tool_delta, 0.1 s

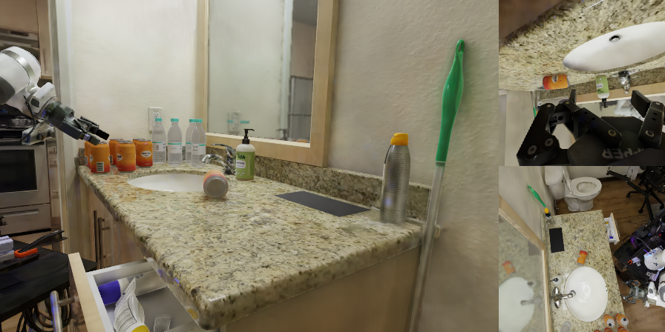R -447 73 947, 84 52 16, -12 -11 99, 81. Camera 211, 0 15 99, 100 -3 0

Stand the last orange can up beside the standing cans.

R495493498500500498500
